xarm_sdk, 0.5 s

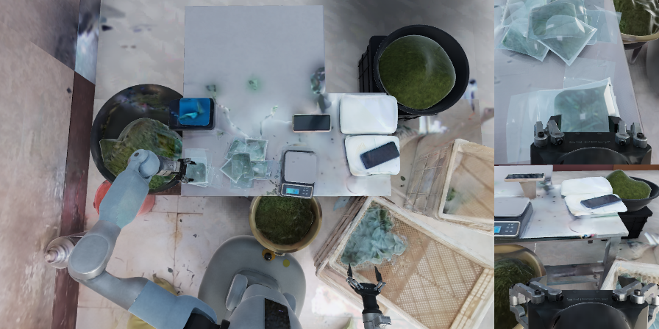R 297 -336 133, 78 20 -59, 26 -97 1, 104. L 413 468 67, 11 -41 -91, -97 -26 0, 65. Camera 420 199 1253, 9 5 -99, 35 -94 -1
right.set_servo_cartesian([297.4, -335.7, 133.5, 179.3, -53.5, 15.5])
right.set_gripper_position(850)
left.set_servo_cartesian([412.9, 468.2, 66.9, 179.9, -24.9, -75.1])
left.set_gripper_position(536)

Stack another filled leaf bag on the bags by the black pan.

left.set_servo_cartesian([413.1, 468.8, 58.0, 179.8, -24.9, -74.7])
left.set_gripper_position(739)
